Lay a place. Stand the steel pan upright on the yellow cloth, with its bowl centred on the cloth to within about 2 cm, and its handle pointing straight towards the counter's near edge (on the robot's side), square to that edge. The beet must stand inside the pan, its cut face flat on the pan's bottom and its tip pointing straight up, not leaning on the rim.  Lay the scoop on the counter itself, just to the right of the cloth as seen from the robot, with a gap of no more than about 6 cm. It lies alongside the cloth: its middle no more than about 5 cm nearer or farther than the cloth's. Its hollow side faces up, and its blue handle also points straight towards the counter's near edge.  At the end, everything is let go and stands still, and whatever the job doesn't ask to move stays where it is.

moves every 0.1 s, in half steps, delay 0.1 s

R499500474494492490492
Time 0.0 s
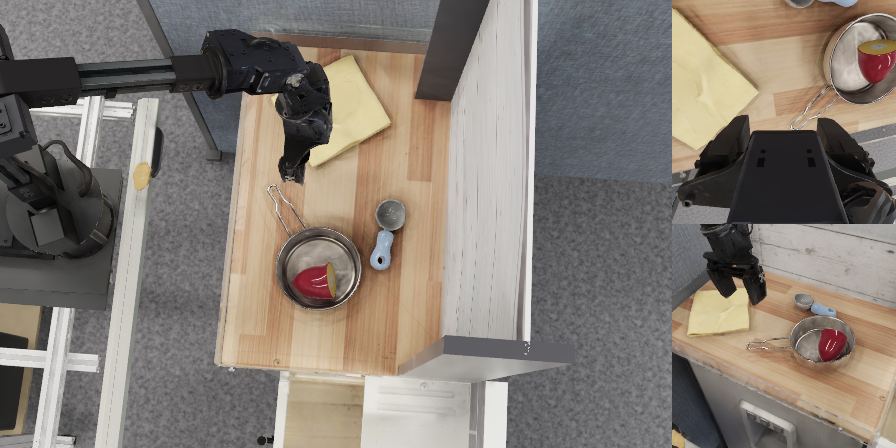C578 R488714313502597478517521596055

R496500448487484483492
R491504440487484481495
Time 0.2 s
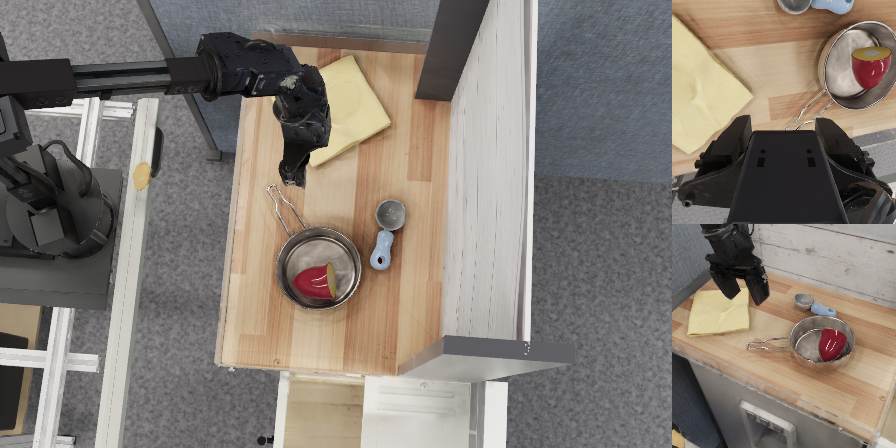C578 R488714309508596474514524596049

R491508442487484479500
R491508442485484479500
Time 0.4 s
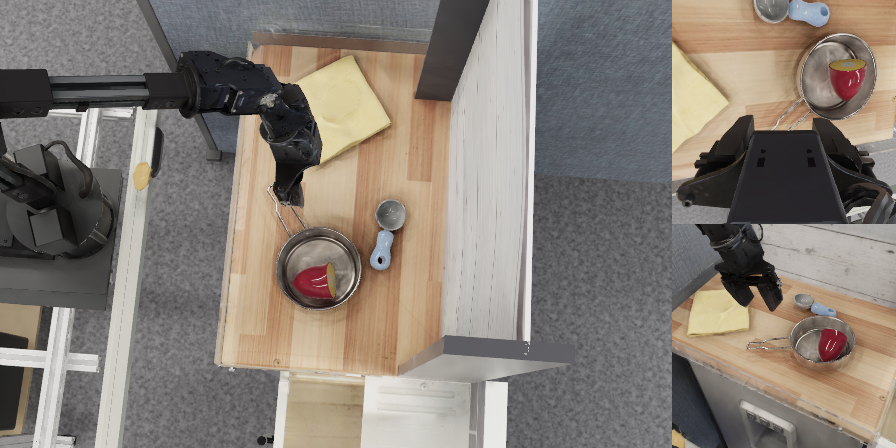C578 R487715302521593469509529595049

R489510442485484481500
R491512446487486483500
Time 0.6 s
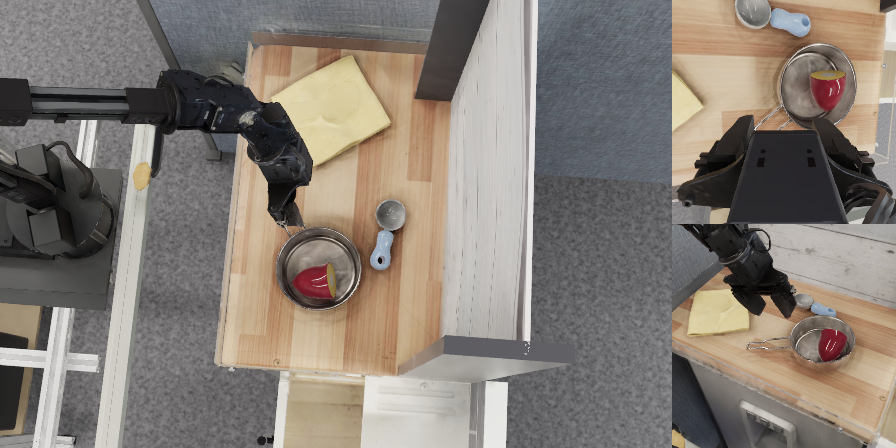C578 R486716296530589466504534594049

R494512454489490484500
R494512464491494488500
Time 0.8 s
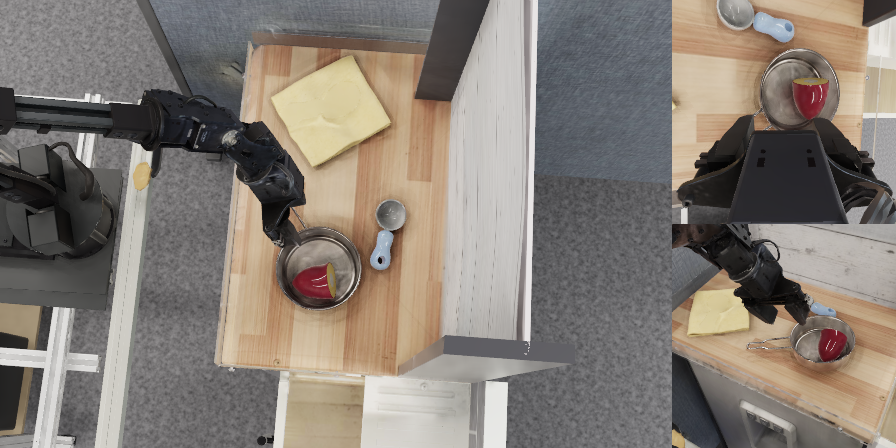C578 R486717293535587465502537593049

R499514472494496492500
R503516478496498496500
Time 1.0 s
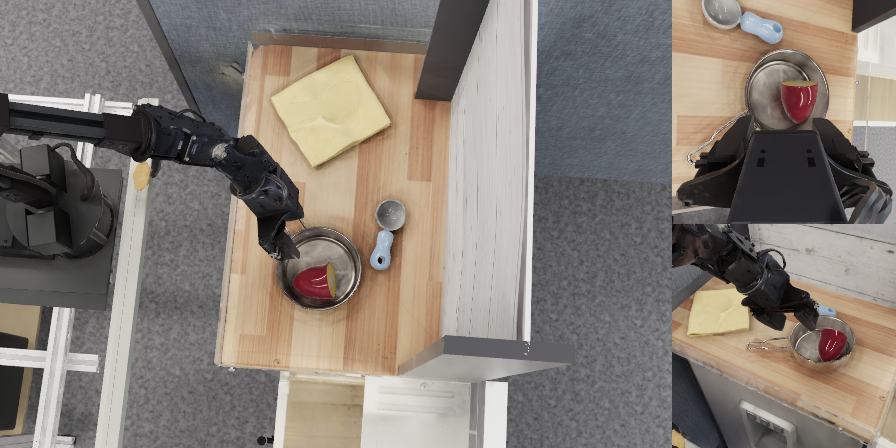C578 R486718290540584463502539592049

R503514482498498498500
R503514484498498498500
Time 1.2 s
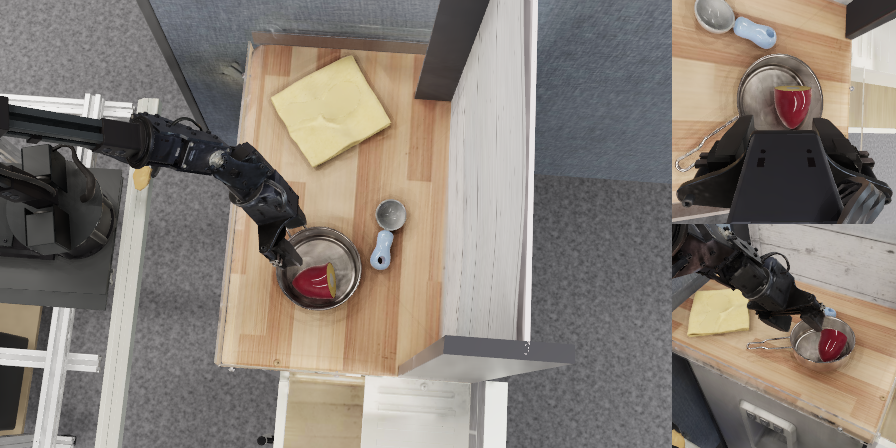C578 R487718289544582463501540592049

R501518486
R501518488498500500500
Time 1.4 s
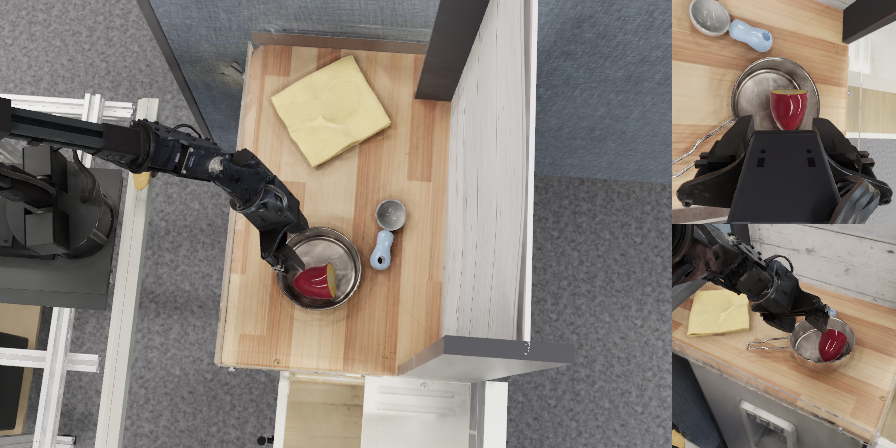C578 R487719288544582463501541591049

R499516486
R499516488498500502500
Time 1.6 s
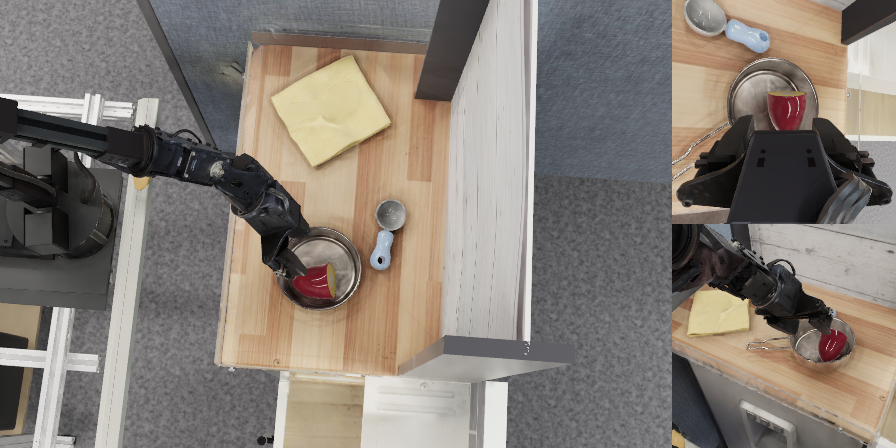C578 R488720287545581463501541591049

R500510492
R498508496
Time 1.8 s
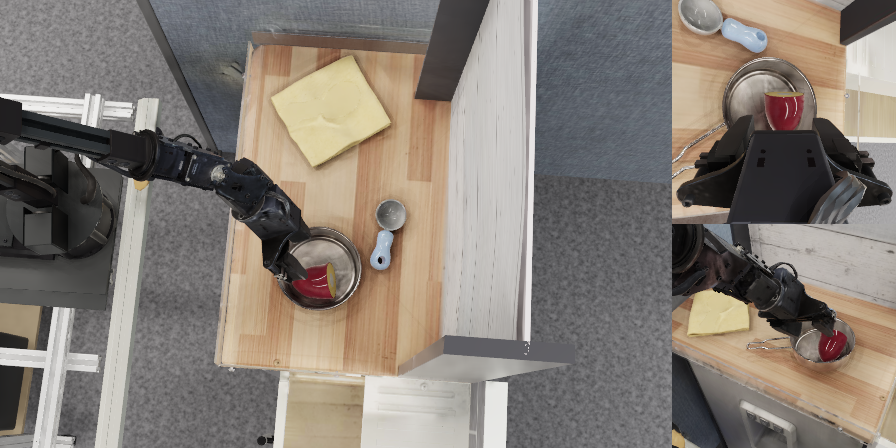C578 R488721286546581463501542591049

R498508498
R500506498
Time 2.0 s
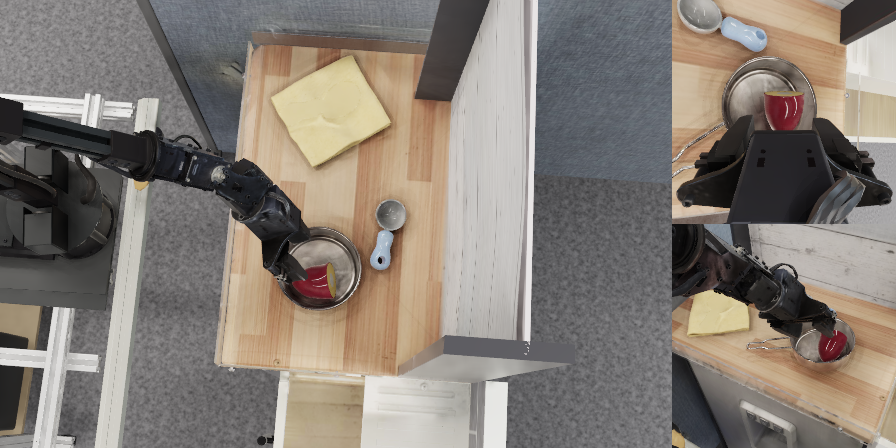C578 R488721286545581462501542591049

R500506498
R498506498
R500504498
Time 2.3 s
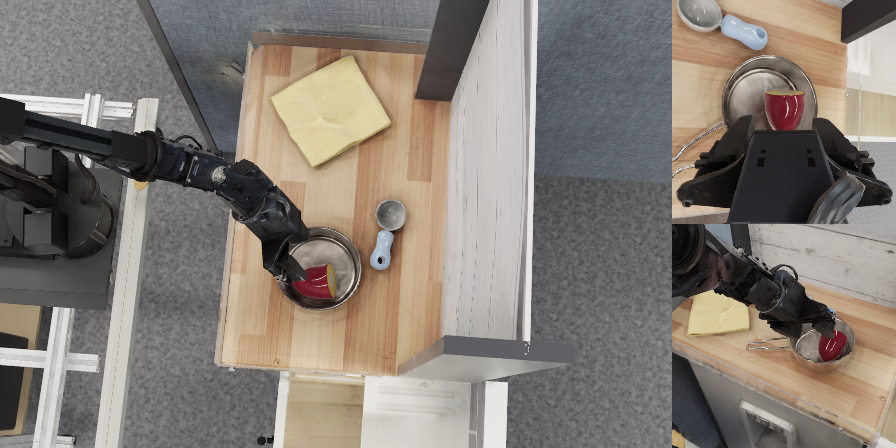C578 R488721286545581462501542591049

hold
hold
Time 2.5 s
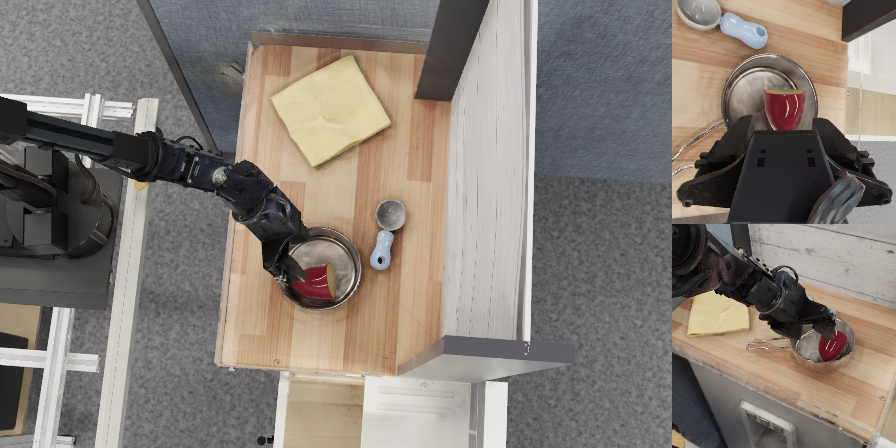C578 R488722286544581462501542591049

hold
hold
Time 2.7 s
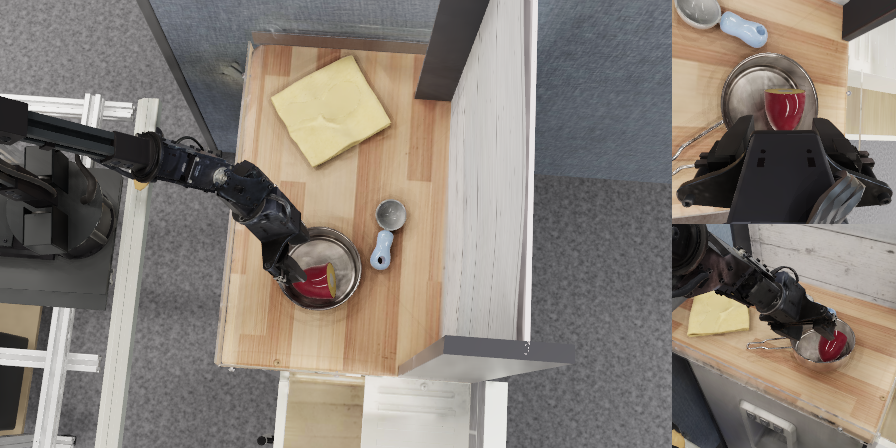C578 R488722286544581462501542591049

R510508494
R520518489
R517526487
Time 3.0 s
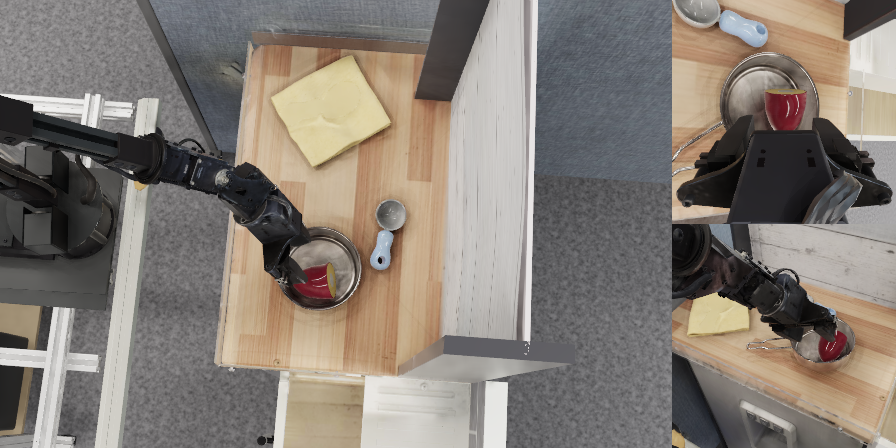C578 R488724285543582462500542591049

R518522489
R514518489
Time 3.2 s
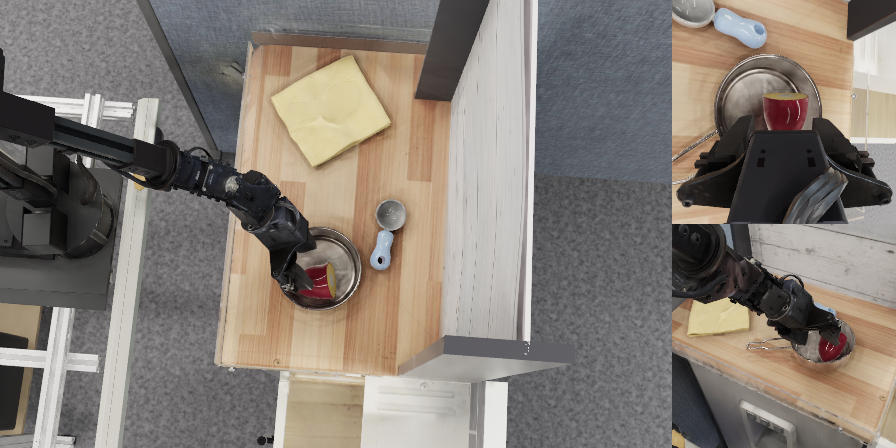C578 R490727284543582462500542591049

R510508496
R508506496
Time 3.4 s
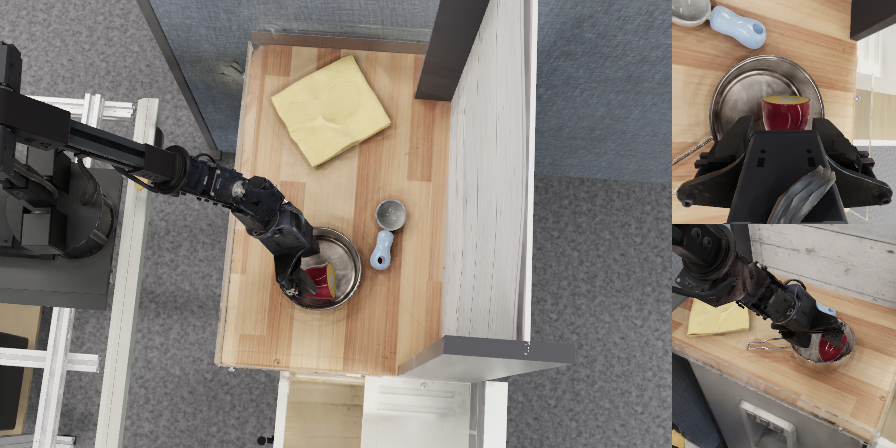C578 R490728283543582462500542591049

R510508496
R512510493
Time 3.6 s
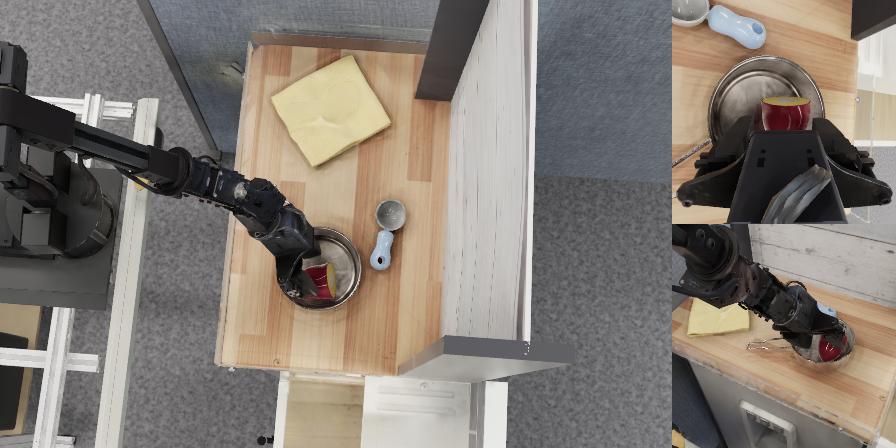C578 R491729283543582462500542591049

R510510494
R510510496
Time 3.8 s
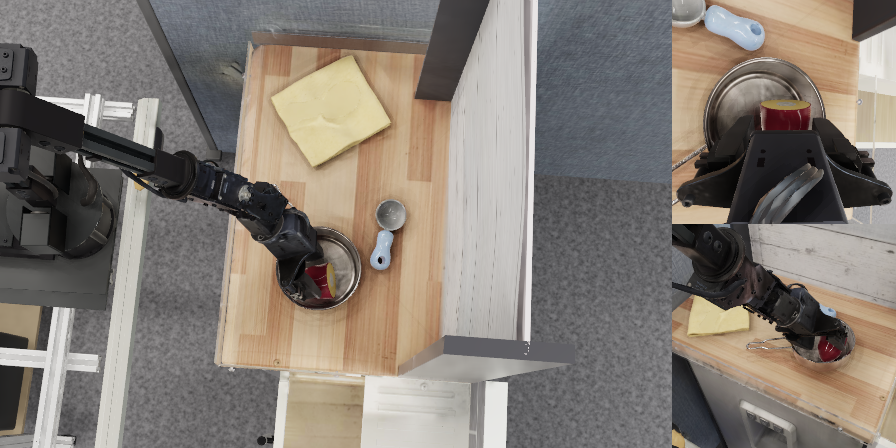C578 R492730282543582462501542591048

R508506498
R506502500
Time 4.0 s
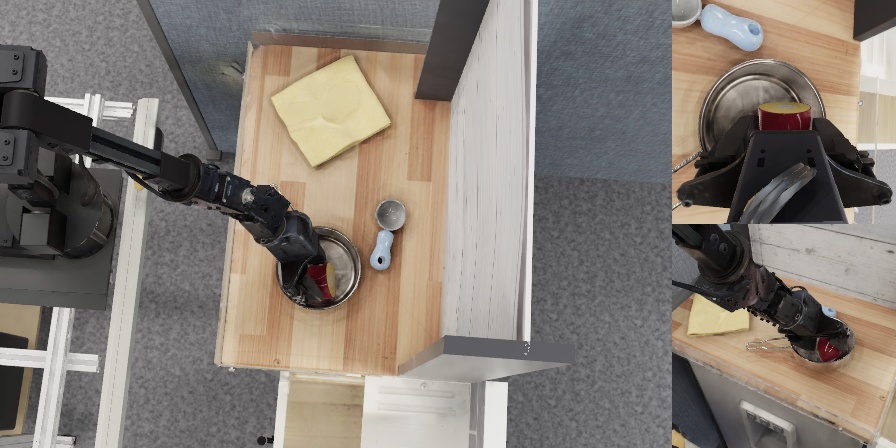C578 R492731282543582462501542591048

R504500500
R504498500
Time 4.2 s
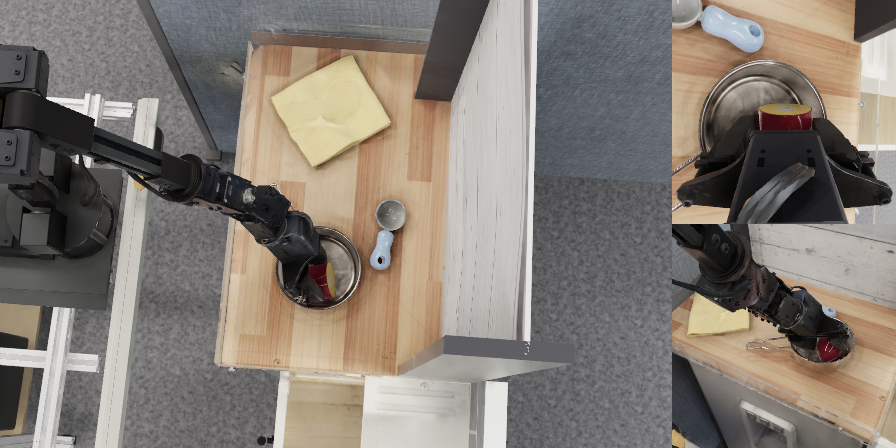C578 R492731282543582462501542591048

R504498500
R504500500
hold
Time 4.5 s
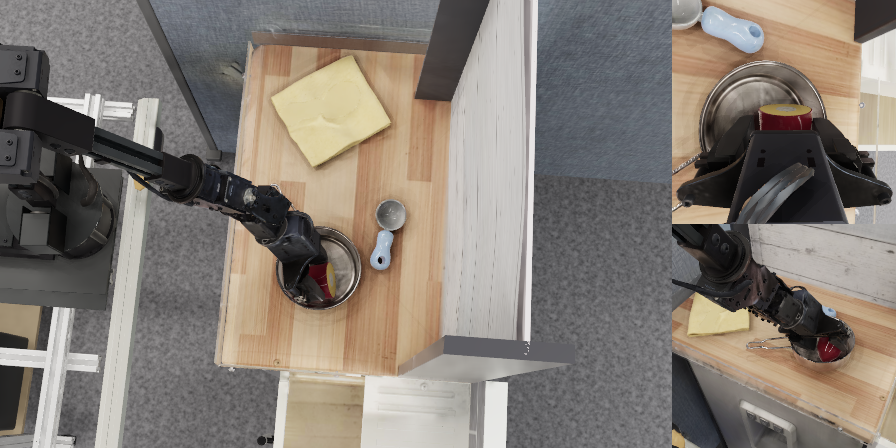C578 R493731282544582462501542591048

hold
hold
R502498500500500500479
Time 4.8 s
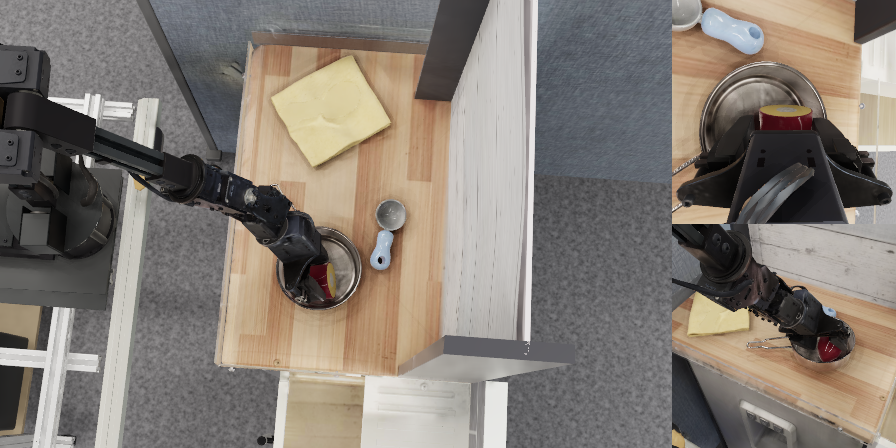C578 R493731282544582462501542591048

R500500500500500500479
R500500500500500500488
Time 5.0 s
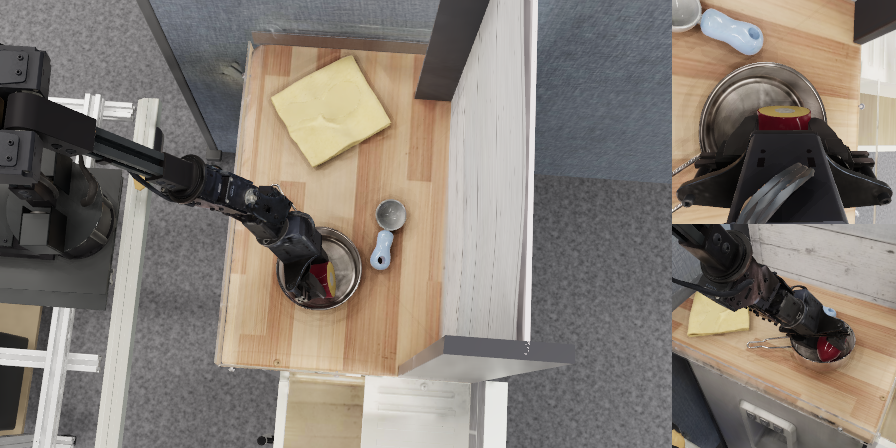C578 R493731282544582462501542591040

R500500500500500500488
R504478500500500500488
R506458496
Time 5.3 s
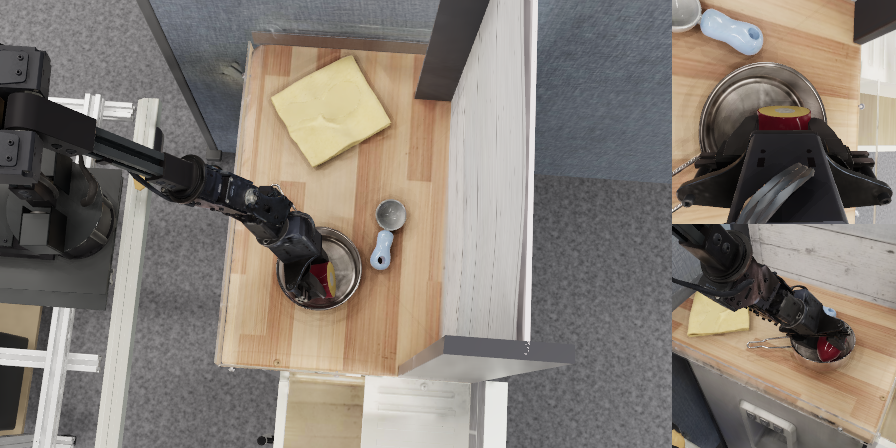C578 R493731282542583463499541591040

R502442502
R500426506498502494490
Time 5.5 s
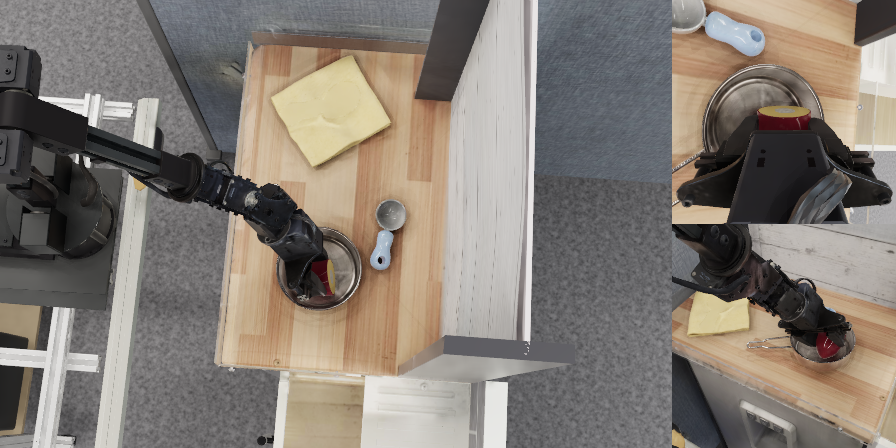C578 R493724281541583463500541591040

R500452506
R502478504
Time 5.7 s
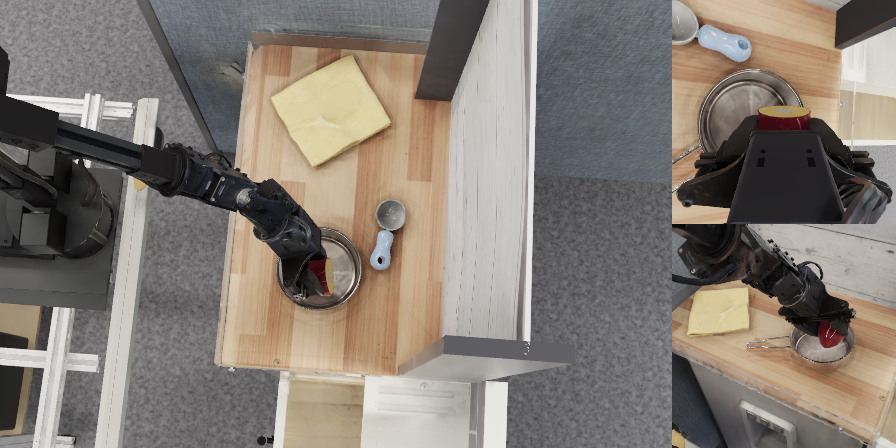C578 R493720281543582462502541591040

R498494504
R498494502
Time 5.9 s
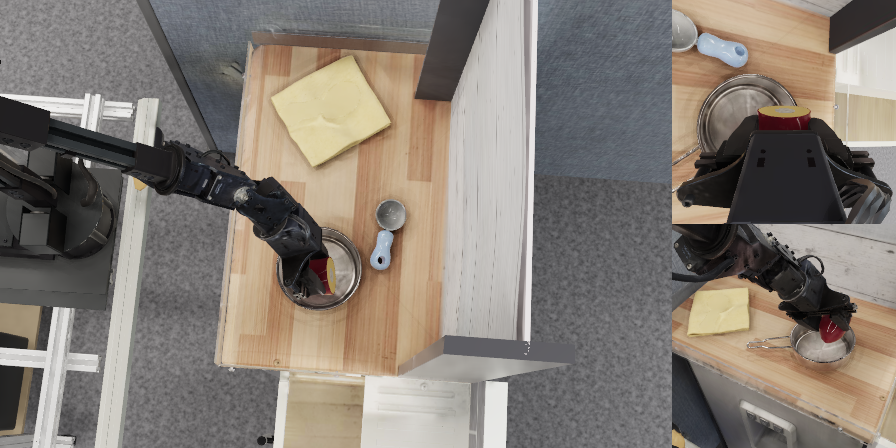C578 R493720281543582462502541591040

R500494504
R500494504
R498496504
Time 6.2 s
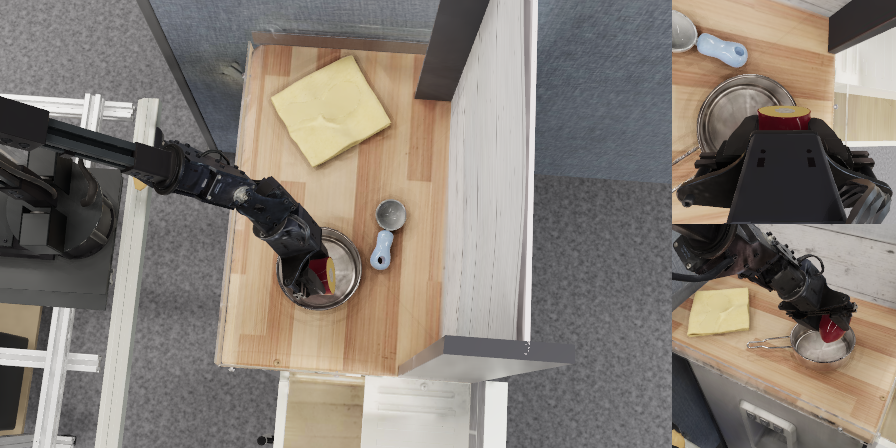C578 R493720281543582462502542591040

hold
hold
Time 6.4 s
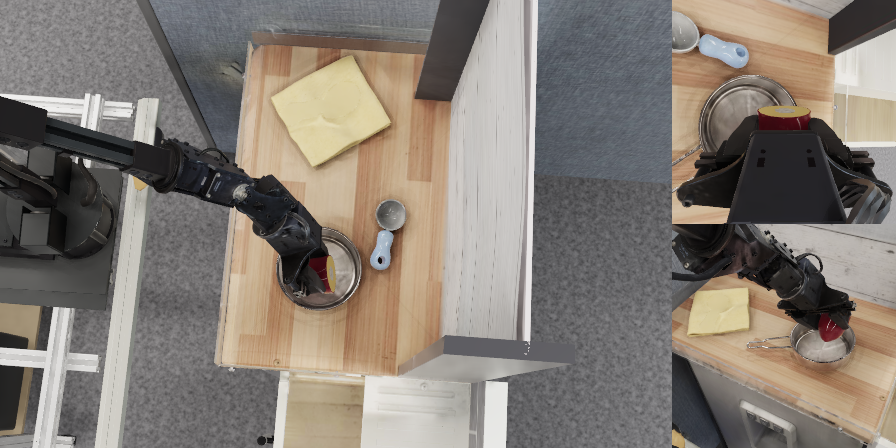C578 R493720282543582462502542591040

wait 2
R498506500510510508490
R496512500521520515490
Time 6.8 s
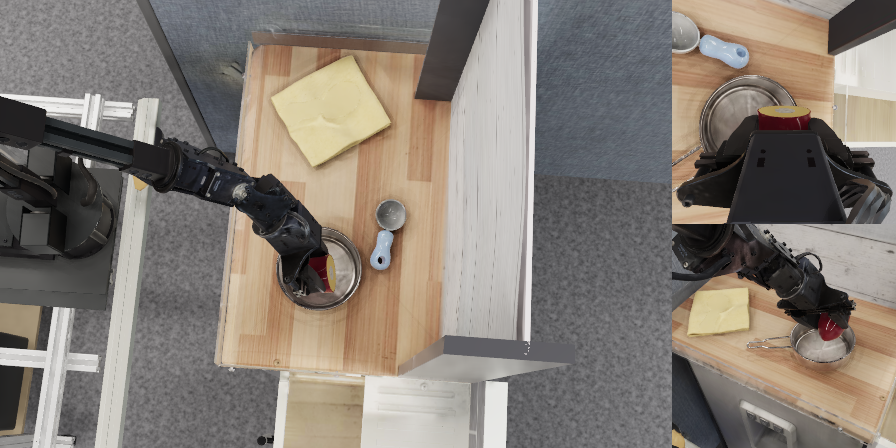C578 R492720283539585465504537593040

R500506502523524517490
R500504502521526519490
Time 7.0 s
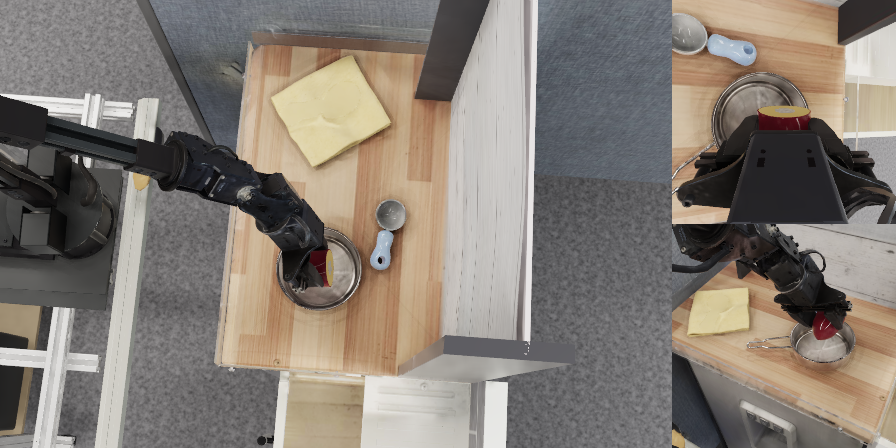C578 R492720284533589468507531595040

R502504500521526519490
R502504500523526517490
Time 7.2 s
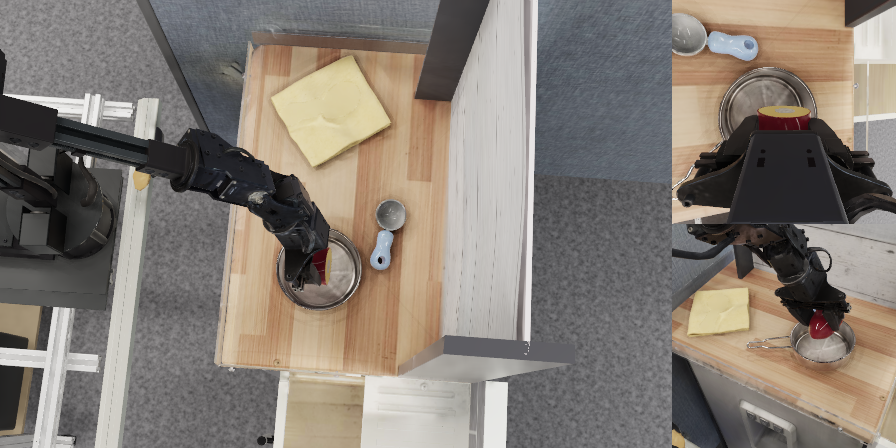C578 R492720285522594474516522596040

R500506498523526517490
R502506496521526519490
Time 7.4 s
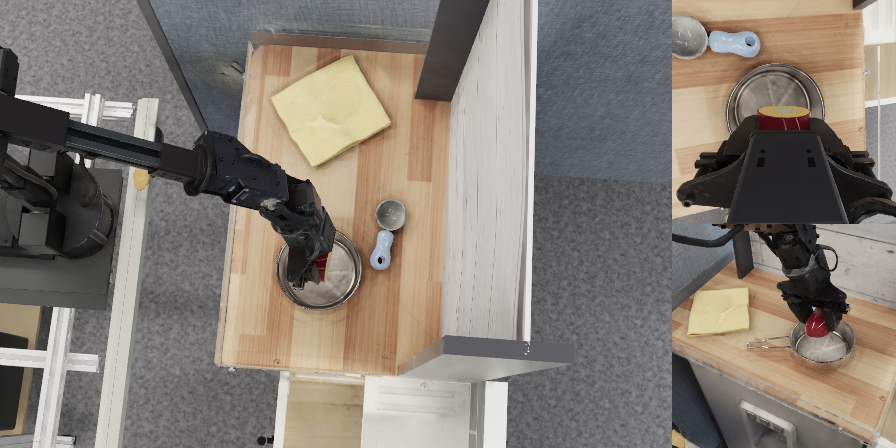C578 R492720286514597481523516596040

R502508496521526519490
R502508498523526519490
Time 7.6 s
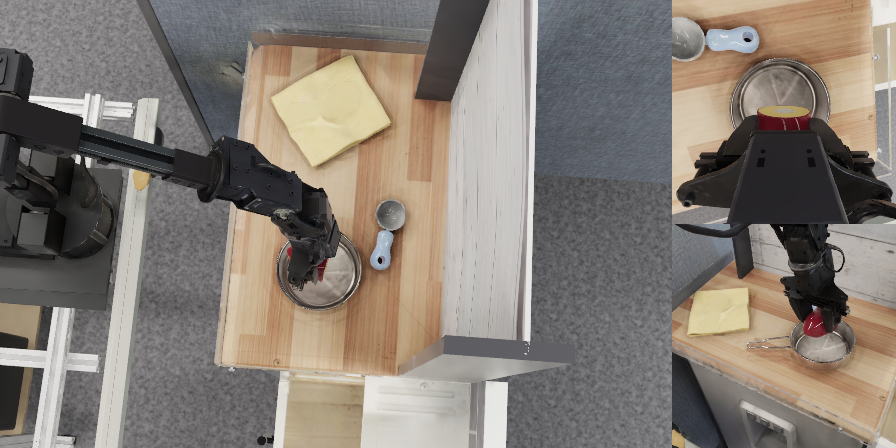C578 R492721286506599488531510595040

R498510496523526519490
R500510496521526519490
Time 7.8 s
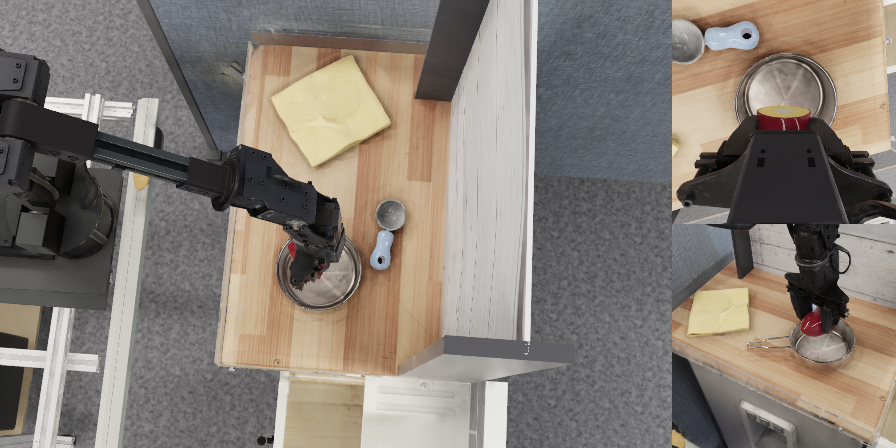C578 R492721287500600494536505593040

R500510496521526519490
R502512496523528519490
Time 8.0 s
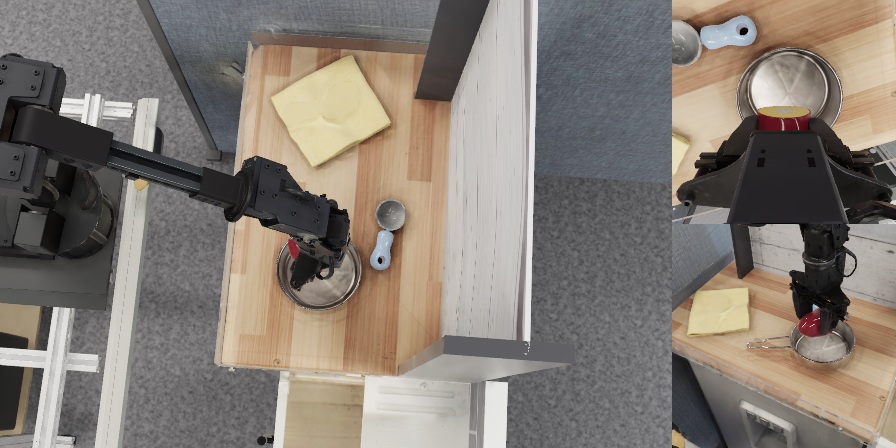C578 R491721288493600502543501590040

R502510494523528519490
R500512492523528519490
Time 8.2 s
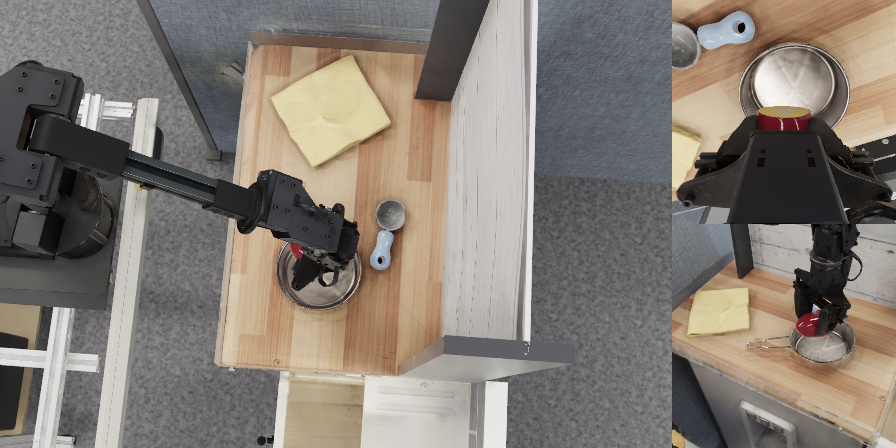C578 R491722288487598512550496586040

R500512492521530519490
R500512492521530521490
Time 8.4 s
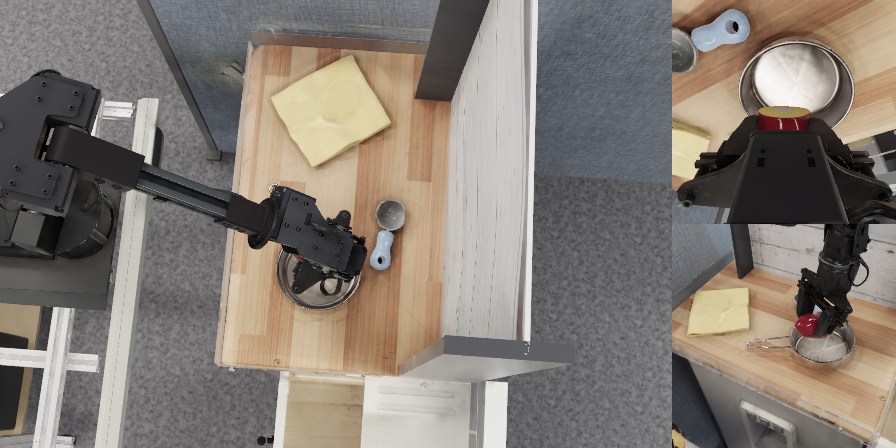C578 R491723289480595524560493579040

R502510492523528519490
R500512492523528519490
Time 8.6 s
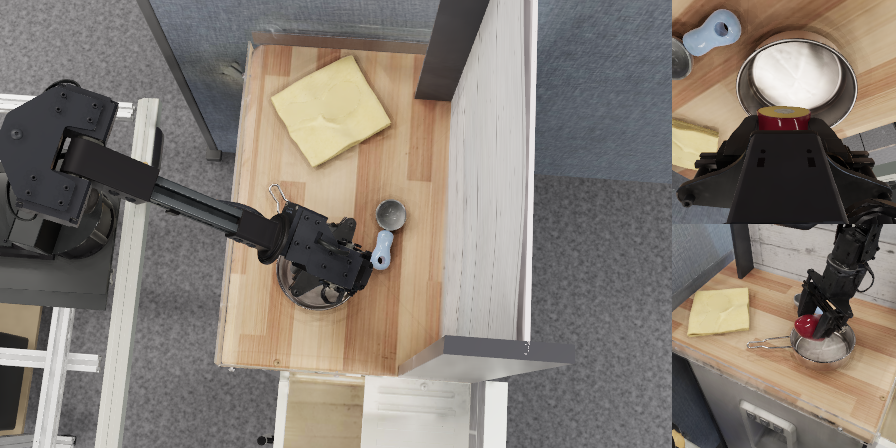C578 R491723289478592531565491575040

R500512492521530521490
R500512492521530521490
